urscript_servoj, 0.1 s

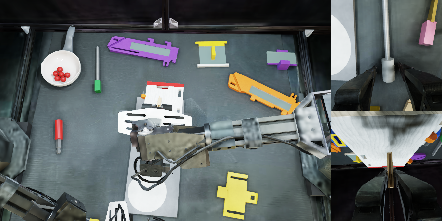R joints 5 26 -18 -34 88 -77, 85 6 182, 57 -4 -82, 6 100 0, 8. L joints -30 23 17 11 40 -41, -197 79 14, 1 -23 -97, -100 -5 0, 34. Camera -173 -23 868, 35 2 -94, 2 -100 -1
servoj([0.0787, 0.4587, -0.3169, -0.6016, 1.5293, -1.3503]) # right
rq_move(221) # right
servoj([-0.5272, 0.3994, 0.2896, 0.1992, 0.7027, -0.7224]) # left
rq_move(106) # left

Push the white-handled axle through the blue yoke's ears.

rq_move(255) # right
servoj([-0.5280, 0.4017, 0.2894, 0.1977, 0.7040, -0.7207]) # left
rq_move(125) # left
